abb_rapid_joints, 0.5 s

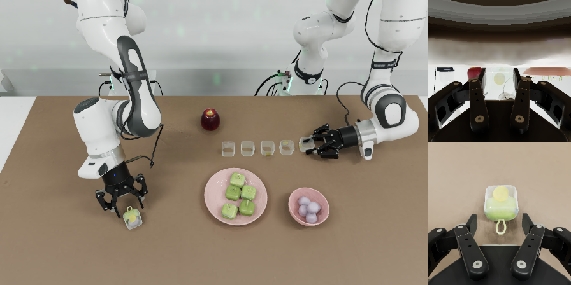R joints 17 22 -5 -121 49 170 -57, 671 -287 31, 48 22 -85, 41 -91 -1, 68. L joints 15 15 -2 -138 -65 104 -27, 430 307 20, 0 -92 -39, 100 0 0, 44. Camera 1042 -65 880, -59 3 -81, 3 100 2
T_ROB_R: MoveAbsJ [17.3,21.7,-5.3,-121.4,49.5,170.5,-57.2], vmax, fine, tool0;
T_ROB_R: g_MoveTo 67.9;
T_ROB_L: MoveAbsJ [14.8,15.1,-2.3,-138.3,-65.2,104.1,-26.7], vmax, fine, tool0;
T_ROB_L: g_MoveTo 44.1;

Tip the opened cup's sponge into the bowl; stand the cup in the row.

T_ROB_R: MoveAbsJ [16.5,22.4,-4.5,-120.7,50.4,170.8,-58.6], vmax, fine, tool0;
T_ROB_R: g_MoveTo 68.0;
T_ROB_L: MoveAbsJ [14.8,15.8,-2.3,-137.7,-65.1,104.2,-26.5], vmax, fine, tool0;
T_ROB_L: g_MoveTo 19.5;
